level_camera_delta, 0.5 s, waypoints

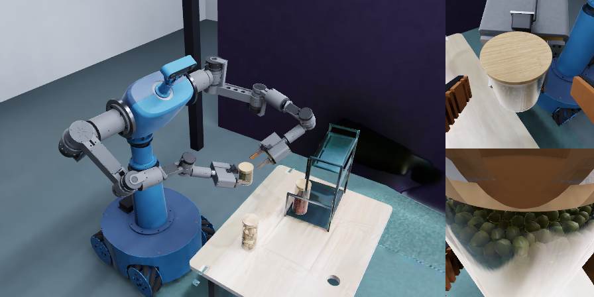R 98 1108 1387, 92 31 22, 24 0 -97, 65. L 150 1036 1410, -81 50 -31, -35 1 94, 68. Base. Camera 1249, 0 56 83, 100 0 0

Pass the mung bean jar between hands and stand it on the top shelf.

R501497504500499500489 L500503500500500500500 B500500500
